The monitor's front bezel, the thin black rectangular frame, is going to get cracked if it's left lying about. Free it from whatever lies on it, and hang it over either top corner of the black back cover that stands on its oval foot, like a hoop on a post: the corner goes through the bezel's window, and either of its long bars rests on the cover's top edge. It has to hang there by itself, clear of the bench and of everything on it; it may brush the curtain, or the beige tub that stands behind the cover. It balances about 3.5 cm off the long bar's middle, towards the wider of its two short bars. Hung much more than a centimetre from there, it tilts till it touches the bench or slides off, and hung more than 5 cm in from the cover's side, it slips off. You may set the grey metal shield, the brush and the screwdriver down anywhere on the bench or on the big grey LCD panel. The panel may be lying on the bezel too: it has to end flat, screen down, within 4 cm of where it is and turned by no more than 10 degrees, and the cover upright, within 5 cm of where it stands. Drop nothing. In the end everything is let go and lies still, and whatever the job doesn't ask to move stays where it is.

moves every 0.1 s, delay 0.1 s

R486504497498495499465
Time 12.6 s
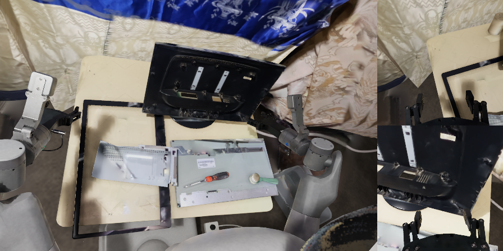C560 R619662350470561573593502537071e628651228 L457658330509558581599502488071e479652211

R471508494496490498465
R477507495497492498477
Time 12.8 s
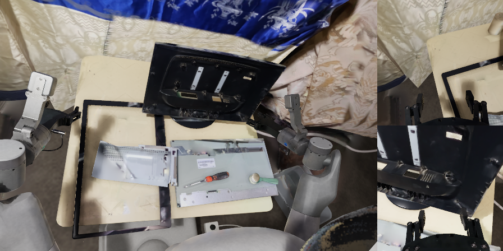C560 R615663349467563571591502541050e629650228 L457658330509558581599502488071e479652211

R477507494497492498494
R470509493496490497500
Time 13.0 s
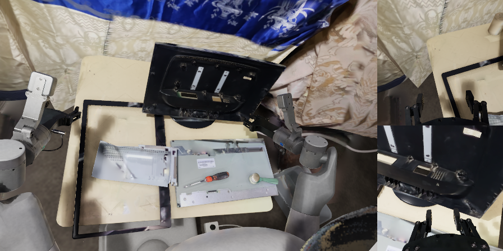C560 R609665347463565566588502548036e632650229 L457658330509558581599502488071e479652211

R465510492496489497500
R465509493496488497500
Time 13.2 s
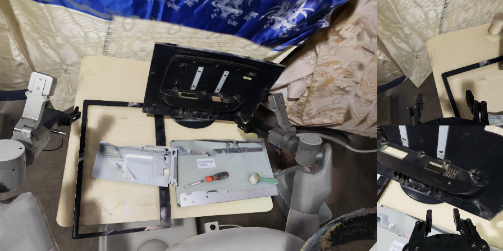C560 R604667346460567562585501553036e633649230 L457658330509558581599502488071e479652211

R465510493495488497500
R466510493496488497500
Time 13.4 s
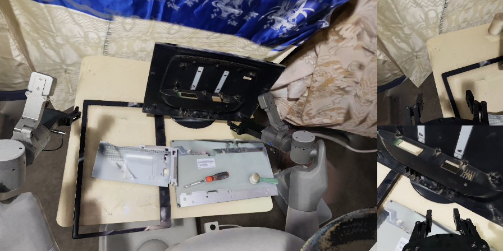C560 R597669344457570557580501560036e635648232 L457658330509558581599502488071e479652211

R465509493496488497500e502499515
R466510492495488497500e501499517
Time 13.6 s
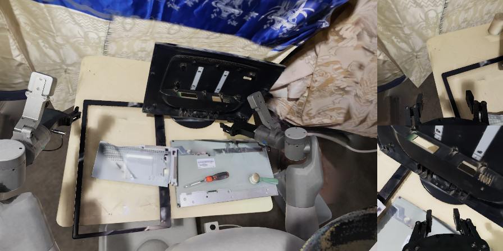C560 R590671342454573550575502566036e636648235 L457658330509558581599502488071e479652211

R465509493496489497500
R466509493496489497500
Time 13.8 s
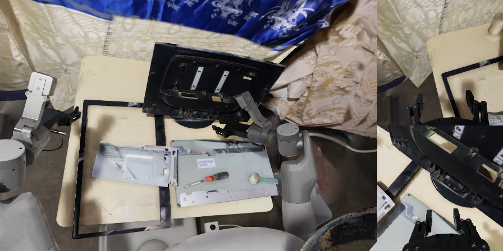C560 R581673340451576543568502573036e636648239 L457658330509558581599502488071e479652211

R465509493496488497500
R467509494496488497500
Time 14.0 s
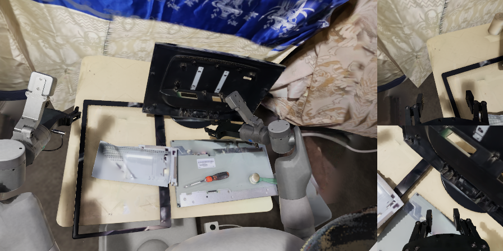C560 R576675338450578538563503578036e636647242 L457658330509558581599502488071e479652211

R466509493495488497500
R466509493496489497500
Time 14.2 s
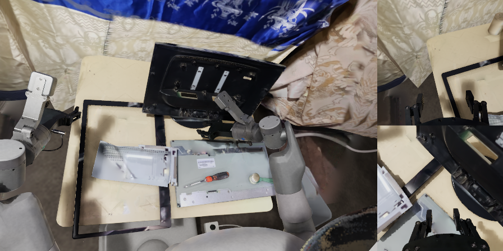C560 R569677336448580530556505583036e636646247 L457658330509558581599502488071e479652211

R466509494496489497500
R465509493496488497500e498490530
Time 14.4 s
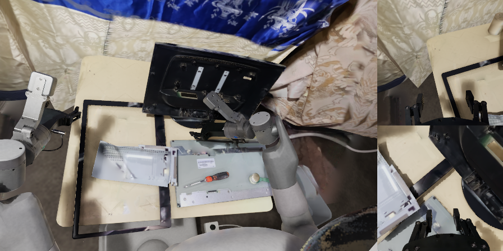C560 R562679334448582524550506587036e635645252 L457658330509558581599502488071e479652211

R465508493496488497500e497489531
R469510494496488496500
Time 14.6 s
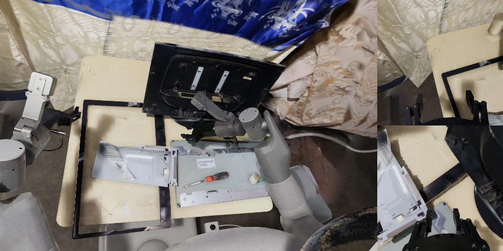C560 R554681332448584516542508590036e633643258 L457658330509558581599502488071e479652211

R466509493496488497500
R464508494496488498500
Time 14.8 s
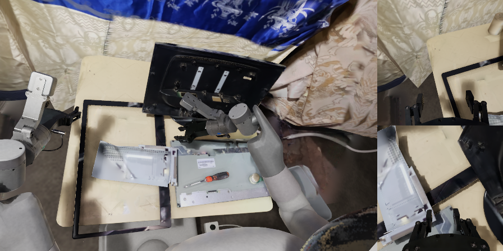C560 R548684330449586509535510593036e631642263 L457658330509558581599502488071e479652211

R464508493496488498500
R465508493496489497500e483485531
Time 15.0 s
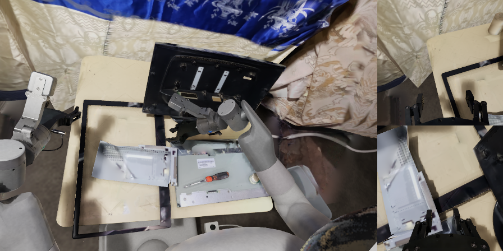C560 R541686328450587502526513596036e627640269 L457658330509558581599502488071e479652211

R465509493496489497500e481482532
R471508496497489496500
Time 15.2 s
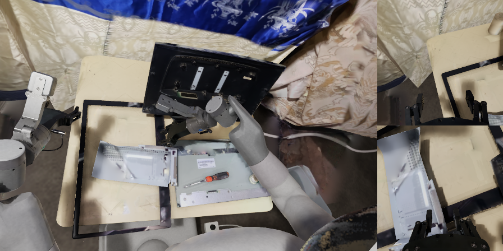C560 R534688326451587495519516597036e623637274 L457658330509558581599502488071e479652211

R480504497498493498500
R483503498498495499500
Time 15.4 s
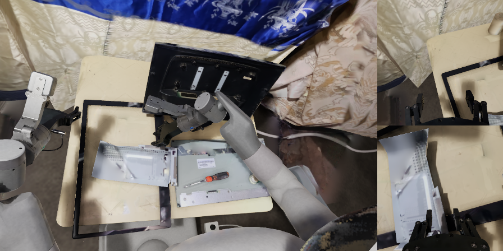C560 R528689325454588490513518598036e619635279 L457658330509558581599502488071e479652211

R483505497498494498500
R483504496498494499500e488486516
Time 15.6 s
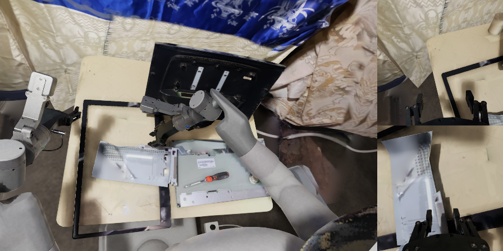C560 R525690324455589487510519598036e616633281 L457658330509558581599502488071e479652211

R487503497499495499500e492486515
R493503501500497498500
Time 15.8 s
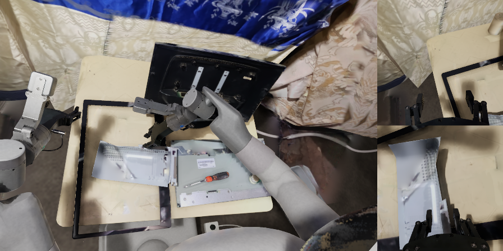C560 R522691323456588483506521598036e613631283 L457658330509558581599502488071e479652211

R491501499499497499500
R492501498
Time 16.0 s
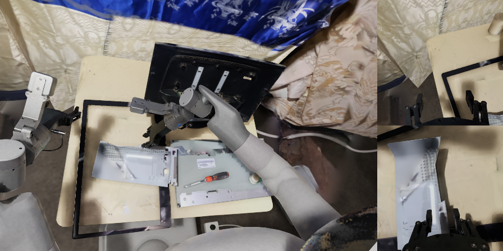C560 R521692323458589482504521598036e612630285 L457658330509558581599502488071e479652211

R493501499500498499500
R493502498499498500500e497489509
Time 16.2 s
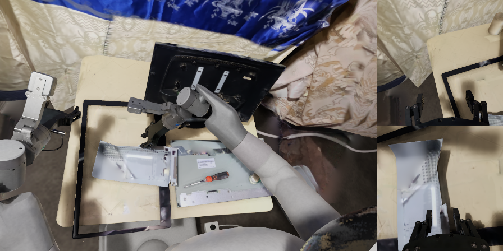C560 R519692323458589481503522598036e610629286 L457658330509558581599502488071e479652211

R493501499499497500500e497488510
R499502503501498498500
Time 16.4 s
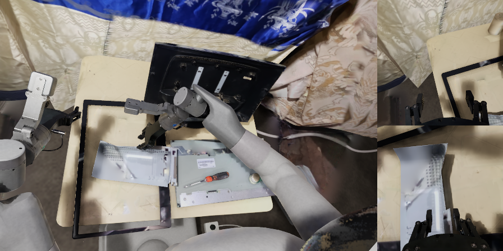C560 R517692322458588479501523597036e609627287 L457658330509558581599502488071e479652211

R498500500
hold
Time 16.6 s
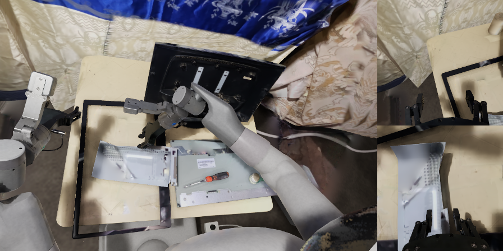C560 R517692322459589479500523597036e608626288 L457658330509558581599502488071e479652211

hold
hold
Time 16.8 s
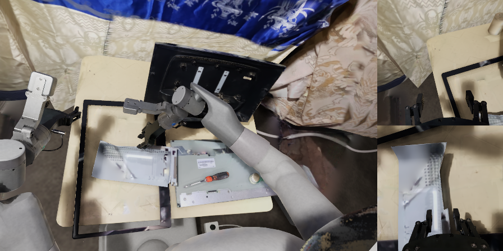C560 R517692322459589479500523597036e608626288 L457658330509558581599502488071e479652211

R495513498499497500500
R491523497499495500500
R494518496499497499500
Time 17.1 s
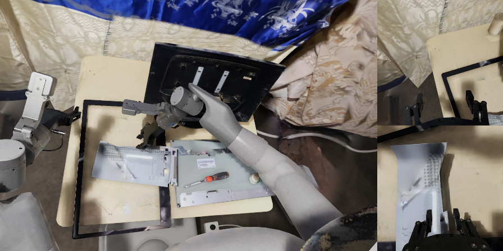C560 R516696322459589478497523597036e606626288 L457658330509558581599502488071e479652211

R495514497499498499500
R494515497e491497502
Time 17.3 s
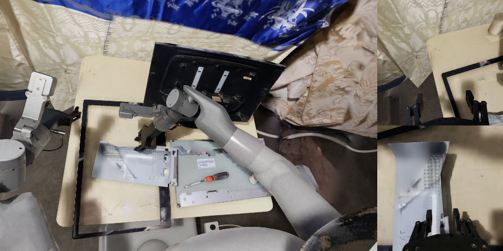C560 R514700321461589476495524597036e603626288 L457658330509558581599502488071e479652211

R493514496e493497502
R498508499
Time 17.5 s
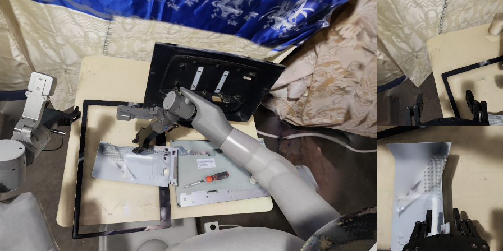C560 R513702320461589476495524597036e601626288 L457658330509558581599502488071e479652211

R497506498
R496506498
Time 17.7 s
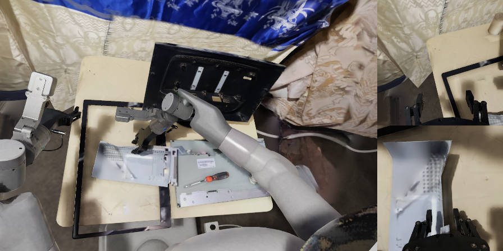C560 R513704320461589476495524597036e600626288 L457658330509558581599502488071e479652211

R496507497
R497507497
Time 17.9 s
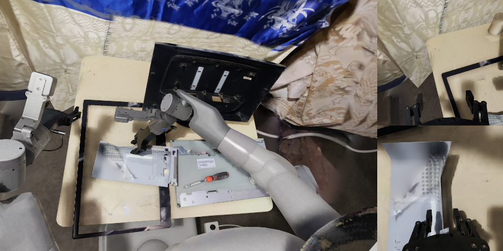C560 R512705320461589476495524597036e600626288 L457658330509558581599502488071e479652211

R497506497
R497506497
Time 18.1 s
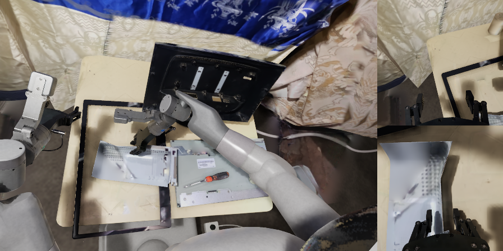C560 R512706320461589476495524597036e599626288 L457658330509558581599502488071e479652211

R497506498
R498505498e498496503
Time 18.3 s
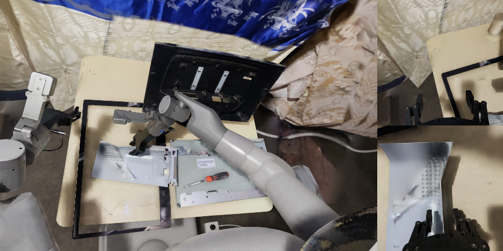C560 R511707319461589476495524597036e598626287 L457658330509558581599502488071e479652211

R499503498500500500464e500496503
R502501502501500500464
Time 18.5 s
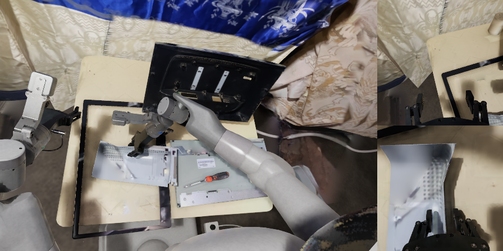C560 R510708318460589475495525597029e598626288 L457658330509558581599502488071e479652211

R501500502500500500477
hold
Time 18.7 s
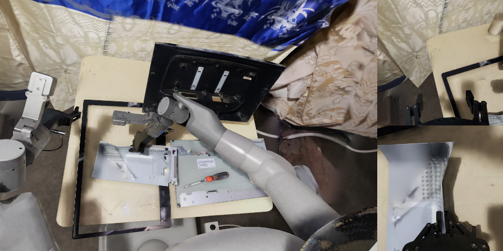C560 R511708319461589476495524597005e598625288 L457658330509558581599502488071e479652211

hold
hold
